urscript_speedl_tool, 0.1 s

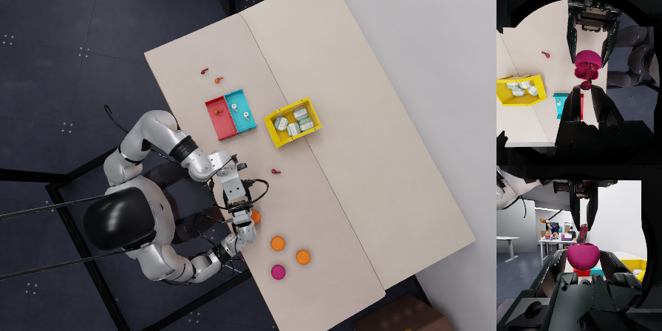R -43 924 18, -24 -26 93, 97 -3 25, 49. L -51 877 55, 9 99 -9, -93 5 -36, 16. Camera 1077, 0 100 8, 100 0 0

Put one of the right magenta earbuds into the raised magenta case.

speedl(in_tool([0.000, 0.000, 0.000, 0.00, 0.00, 0.00]), a=5) # right
rq_move(236) # right
speedl(in_tool([0.005, -0.006, 0.011, -0.03, -0.07, 0.07]), a=5) # left
rq_move(225) # left
